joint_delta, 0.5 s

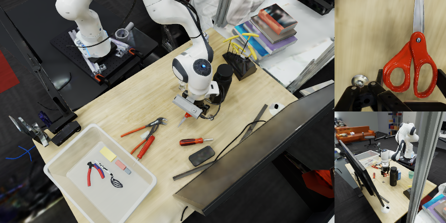R joints 24 43 -20 -101 25 142 -103, 649 60 40, 0 2 -100, -100 -3 0, 78. Camera 900 -415 1029, -31 34 -89, 75 67 0

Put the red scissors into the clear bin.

R504434448466503474542460
